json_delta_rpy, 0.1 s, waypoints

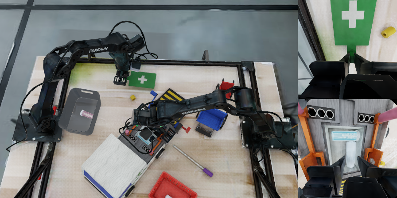R 17 6 44, 16 21 -96, 59 76 27, 32. L 264 138 46, -1 0 -100, -99 11 1, 9. Camera -309 -5 1013, 42 2 -91, 3 -100 -1

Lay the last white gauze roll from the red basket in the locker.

{"right": {"position": {"x": -6.4, "y": -2.6, "z": 40.0}, "rotation": {"roll": 0.3, "pitch": -0.5, "yaw": 0.5}, "grip": 0.41}, "left": {"position": {"x": -0.4, "y": 0.2, "z": 0.1}, "rotation": {"roll": 0.0, "pitch": 0.0, "yaw": -0.2}, "grip": 0.00}}
